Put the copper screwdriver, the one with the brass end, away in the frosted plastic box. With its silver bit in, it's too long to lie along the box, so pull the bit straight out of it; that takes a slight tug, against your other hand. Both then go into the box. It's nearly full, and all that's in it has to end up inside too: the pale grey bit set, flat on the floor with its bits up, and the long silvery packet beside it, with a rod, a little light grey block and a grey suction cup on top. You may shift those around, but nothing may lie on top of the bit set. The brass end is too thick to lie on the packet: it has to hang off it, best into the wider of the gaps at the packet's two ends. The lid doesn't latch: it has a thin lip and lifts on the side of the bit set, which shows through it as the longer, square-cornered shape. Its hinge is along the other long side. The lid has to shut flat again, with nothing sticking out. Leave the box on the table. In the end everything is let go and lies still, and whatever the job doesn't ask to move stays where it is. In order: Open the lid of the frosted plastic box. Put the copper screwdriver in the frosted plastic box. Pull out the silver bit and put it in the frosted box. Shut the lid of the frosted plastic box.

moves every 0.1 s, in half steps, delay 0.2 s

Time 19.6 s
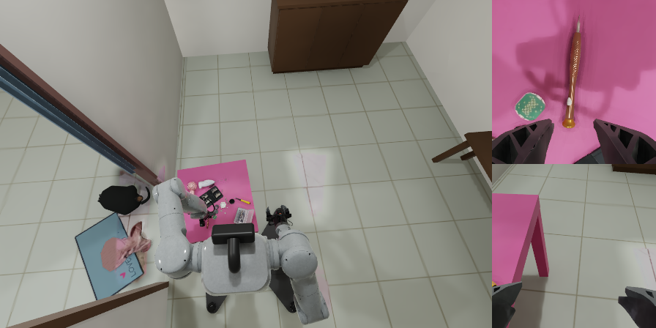C567 R544827320488559580599499516079e563742205 L432860309500600501400500498030e420715312

L500510492500508500500
L500504492
L500502490
L500502492
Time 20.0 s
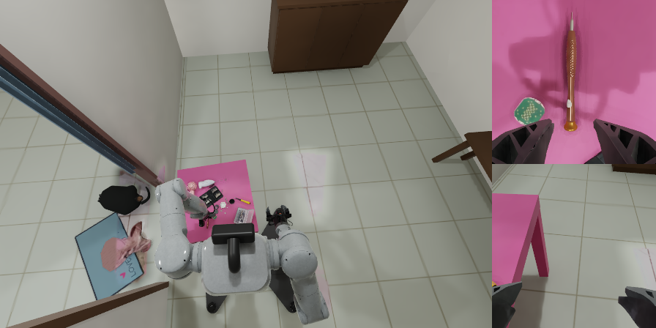C567 R544827320488559580599499516079e563742205 L432861309501600501400500505030e421717312

L501502494
L501502494
L501502494
L501502496
hold
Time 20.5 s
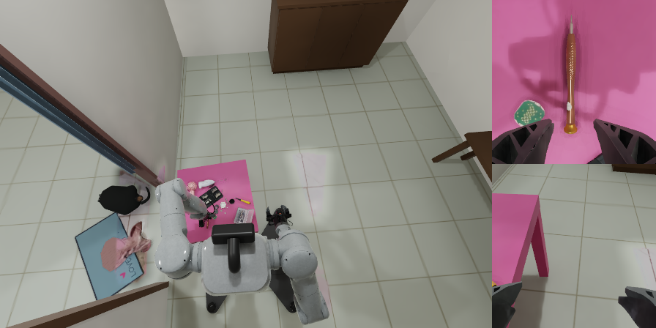C567 R544827320488559580599499516079e563742205 L432861308501600501400500505030e421717312

hold
hold
hold
R500500500500500500460 L504524499500500500490
R500500500500500500460 L506548499498500500490
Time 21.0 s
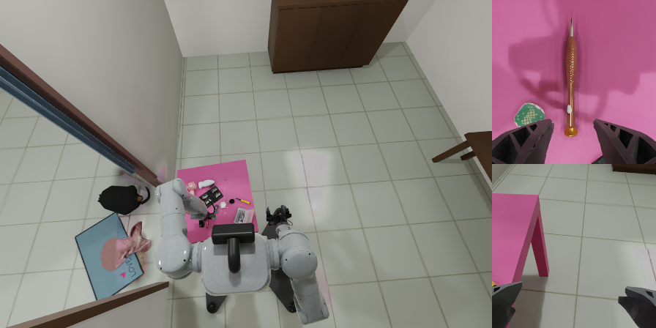C567 R544827320488559580599499516079e563742205 L432862308501600500400500505030e422719311

R500500500500500500461 L505550495498500500494
R500500500500500500480 L502540500
R500500500500500500492 L502522500500500500478
L502508500500500500478
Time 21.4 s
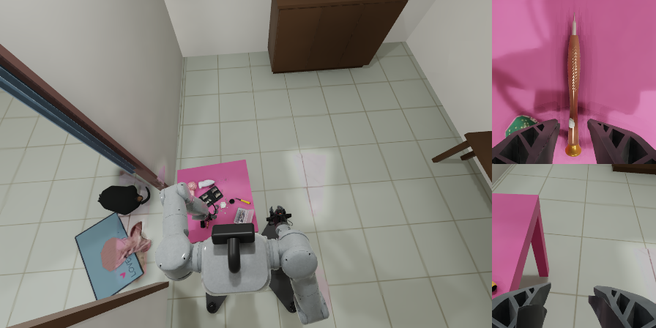C567 R544827320488559580599499516032e563742205 L432869308500600500400500506021e424724309

L502500502500500500491
L502500502500500500494
L500500502500500498494
L500500502500500498494
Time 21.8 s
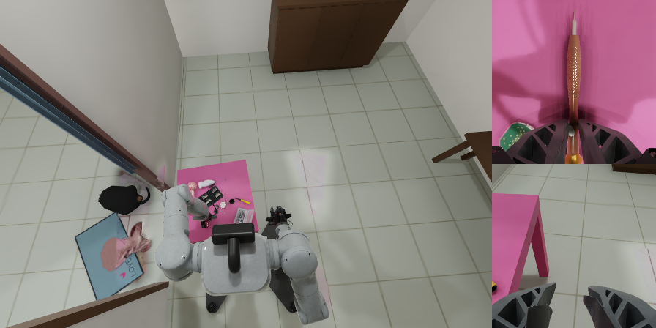C567 R544827320488559580599499516027e563742205 L432871307500600500400500506006e424726309

L502474502500494500494
L504450501500490500494
L504458509502494500494
L504464511502486500494
